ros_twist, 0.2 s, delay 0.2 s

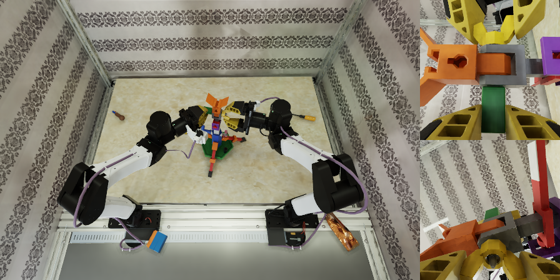R 313 -61 281, 26 97 0, -40 11 -91, 43. L 325 29 281, 60 -80 -4, -5 1 -100, 19. Camera -173 -11 966, 49 2 -87, 0 -100 -2

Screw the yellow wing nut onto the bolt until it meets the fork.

right_twist: {linear: {x: -0.005, y: 0.000, z: 0.000}, angular: {x: 0.00, y: 0.00, z: 0.05}}
right_gripper: {position: 0.081}
left_twist: {linear: {x: 0.000, y: 0.000, z: 0.000}, angular: {x: 0.00, y: 0.00, z: 0.00}}
left_gripper: {position: 0.000}
